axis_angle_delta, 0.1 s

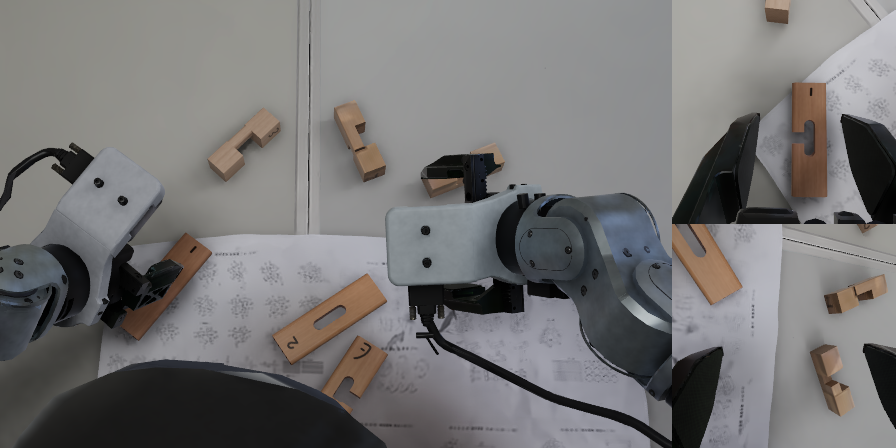R 321 -58 76, 27 51 -82, 90 17 40, 76. L 276 153 58, 52 -29 -80, -48 -87 0, 47. Camera 72 -23 737, 34 5 -94, 16 -99 0

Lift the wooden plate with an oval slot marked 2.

right position: -1.9 1.4 0.1; rotation: -0.68 0.01 0.73 18.4; gripper: 7.6
left position: -2.7 0.1 1.2; rotation: -0.54 -0.84 0.10 8.9; gripper: 4.8
